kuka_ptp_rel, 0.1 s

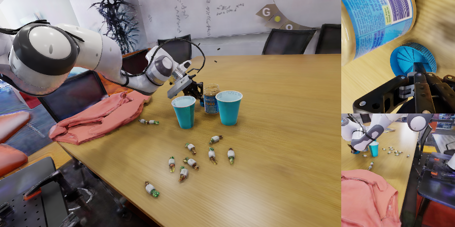R joints 20 86 -26 -39 -13 141 -1, 862 66 25, 43 -42 -80, -37 72 -59, 0. Camera 281 -424 415, 52 69 -50, 73 -66 -17

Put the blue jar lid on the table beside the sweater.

PTP_REL {A1 0.70, A2 -1.26, A3 0.30, A4 -2.13, A5 0.08, A6 0.38, A7 0.81}
